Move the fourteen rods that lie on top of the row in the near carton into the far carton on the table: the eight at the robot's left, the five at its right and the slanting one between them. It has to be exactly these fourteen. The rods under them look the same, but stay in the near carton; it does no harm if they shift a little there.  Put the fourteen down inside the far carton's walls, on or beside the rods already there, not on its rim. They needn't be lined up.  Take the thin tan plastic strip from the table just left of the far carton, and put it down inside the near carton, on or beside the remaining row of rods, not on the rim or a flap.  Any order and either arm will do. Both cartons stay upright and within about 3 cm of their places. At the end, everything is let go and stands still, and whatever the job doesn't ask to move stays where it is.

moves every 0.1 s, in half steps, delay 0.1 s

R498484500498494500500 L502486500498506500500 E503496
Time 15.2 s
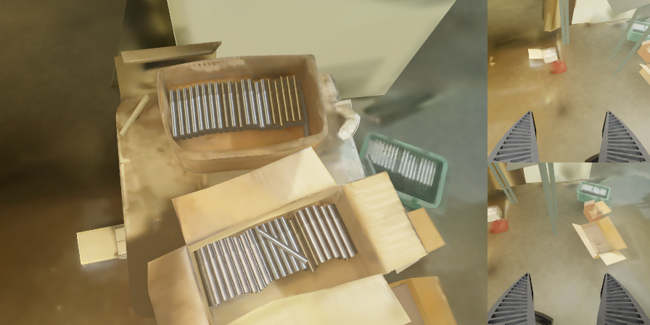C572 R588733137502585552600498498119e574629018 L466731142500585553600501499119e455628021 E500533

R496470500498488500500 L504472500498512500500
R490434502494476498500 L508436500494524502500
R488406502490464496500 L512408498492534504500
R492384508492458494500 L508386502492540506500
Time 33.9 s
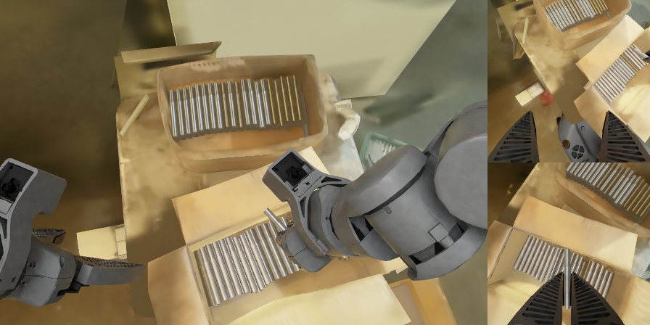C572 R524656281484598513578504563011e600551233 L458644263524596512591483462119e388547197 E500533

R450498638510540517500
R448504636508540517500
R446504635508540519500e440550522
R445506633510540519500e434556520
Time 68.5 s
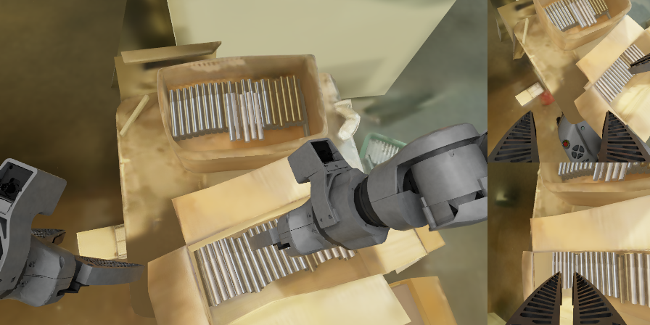C572 R513664264454588491583546532019e605582222 L458644263524596512591483462119e388547196 E500533

R465586468
R465568486
R473548489
R484524494
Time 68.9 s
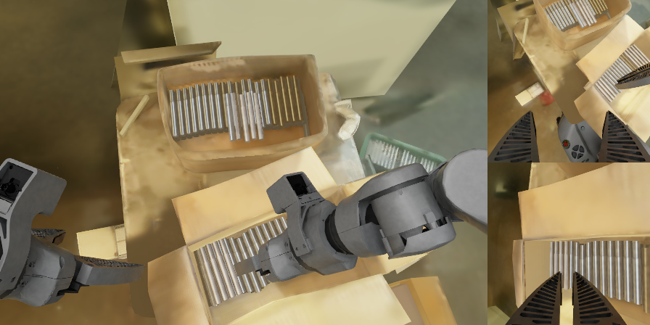C572 R508677261454588489583547532019e603588220 L458644263524596512591483462119e388547197 E500533

R492508495
R496502500
R496502500
R496502500
R496502500
hold
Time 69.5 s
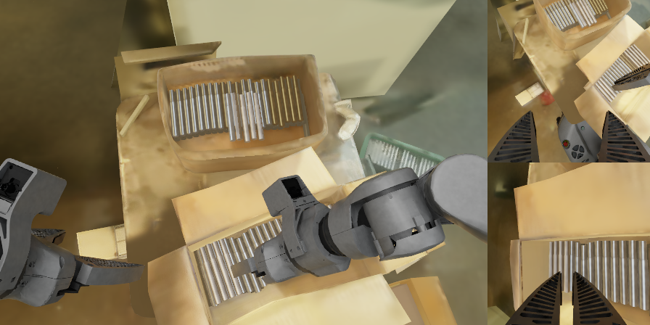C572 R507678260454588489583547531019e601590220 L458644263524596512591483462119e388547197 E500533

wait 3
R494508503
R489516505
R487520505
R488520503
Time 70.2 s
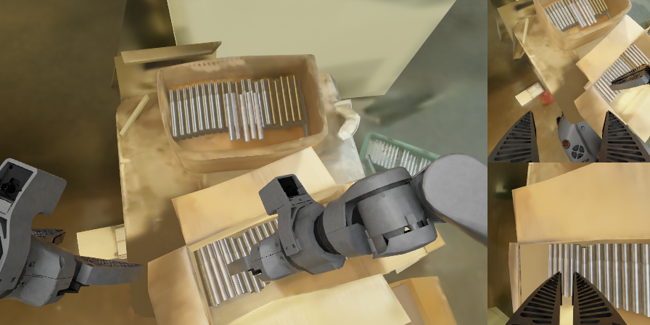C572 R506681261454588489583547531019e600590220 L458644263524596512591483462119e388547197 E500533

R490516503500502502500
R492512501
R496510500
R496506502
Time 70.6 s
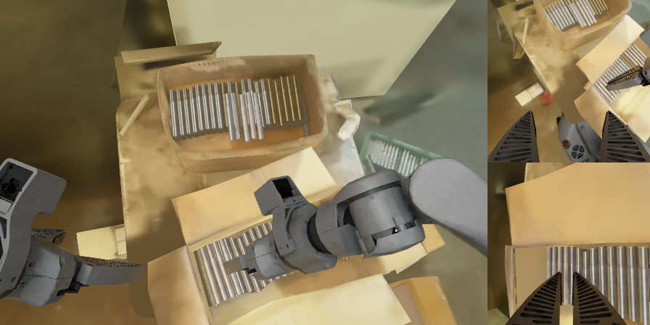C572 R504683261453588489582548531019e599592220 L458644263524596512591483462119e388547197 E500533

R498502502500500500495
R498502500500500500495
R500502500500500500492
R500502500500500500492
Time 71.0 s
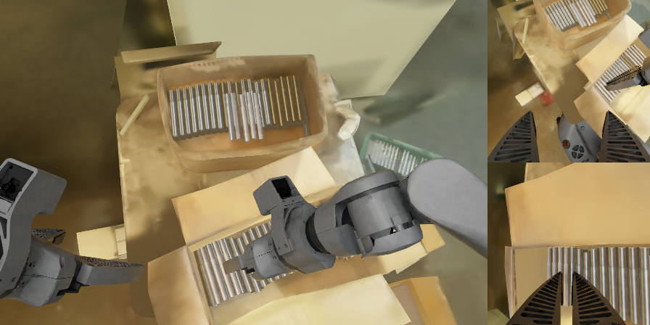C572 R504683262453588489582548530013e598592220 L458644263524596512591483462119e388547197 E500533

R502498500500500500494
R502498500500500500495
R502498500500500500495
R506484499500500500495
